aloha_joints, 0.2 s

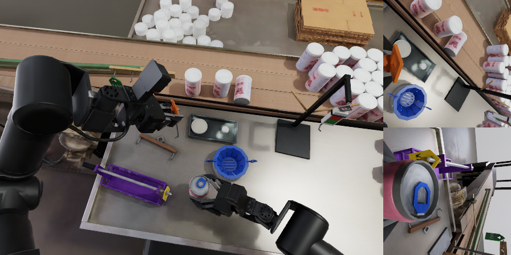R joints -2 -48 48 -128 -24 16 15, 269 34 104, 28 90 -35, 95 -30 -1, 63. L joints -43 46 -16 -128 87 89 10, 420 120 286, 41 -57 -71, -81 -59 0, 18. Camera 156 37 785, 42 6 -90, 14 -99 0
[-0.752, 0.801, -0.281, -2.232, 1.522, 1.555, 0.176, 0.17, -0.036, -0.834, 0.837, -2.226, -0.410, 0.286, 0.262, 0.59]

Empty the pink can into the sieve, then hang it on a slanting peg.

[-0.832, 0.914, -0.396, -2.293, 1.368, 1.448, -0.115, 0.00, -0.119, -0.820, 0.855, -2.169, -0.409, 0.267, 0.406, 0.21]
